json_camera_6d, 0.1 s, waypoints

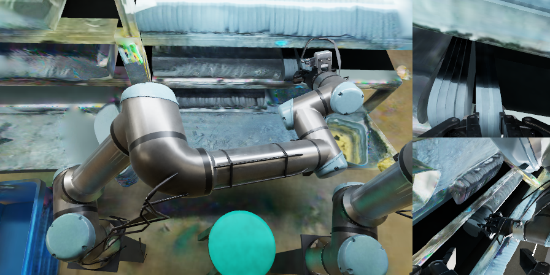R 557 53 764, -59 -72 37, -55 2 -84, 88. L 348 -233 904, 2 -46 89, 98 -15 -11, 27. Camera 962, 2 -45 -89
{"right": {"position": [0.557, 0.053, 0.764], "rotation": [-0.595, 0.694, 0.405, -0.548, 0.019, -0.836], "gripper": 0.088}, "left": {"position": [0.348, -0.233, 0.904], "rotation": [-0.186, -0.874, -0.449, 0.982, -0.154, -0.107], "gripper": 0.027}}

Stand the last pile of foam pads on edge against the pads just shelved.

{"right": {"position": [0.556, 0.054, 0.764], "rotation": [-0.594, 0.698, 0.400, -0.549, 0.012, -0.836], "gripper": 0.088}, "left": {"position": [0.349, -0.234, 0.904], "rotation": [-0.186, -0.875, -0.447, 0.982, -0.156, -0.105], "gripper": 0.048}}
